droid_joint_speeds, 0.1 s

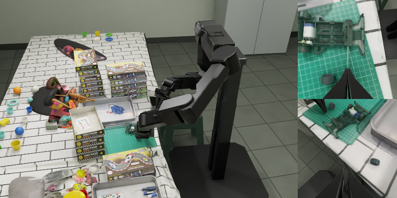R joints 3 2 30 -111 -5 15 61, 323 42 56, 52 53 -67, 71 -71 -1, 7. L joints 69 -47 -101 72 32 -53 -2, 418 243 23, -5 -50 -86, -99 11 0, 1. Camera 545 1630 1222, -9 -82 -56, -99 11 0

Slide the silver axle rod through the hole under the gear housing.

[0.00, 0.00, 0.00, 0.00, 0.00, 0.00, 0.00, 0.94, 0.01, 0.02, 0.00, 0.02, -0.03, 0.00, -0.01, 1.00]
